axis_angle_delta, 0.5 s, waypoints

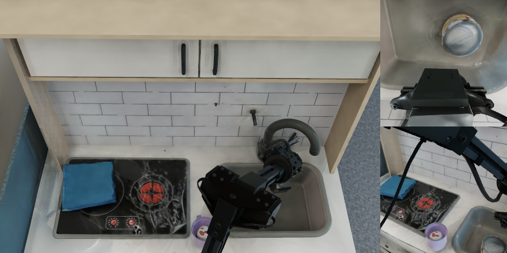R 348 -180 75, 34 9 -94, -18 98 3, 20. Camera -182 -16 945, 61 1 -79, 2 -100 0

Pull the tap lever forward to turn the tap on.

position: 2.8 -1.0 2.5; rotation: 0.26 -0.93 -0.27 28.6; gripper: 2.5
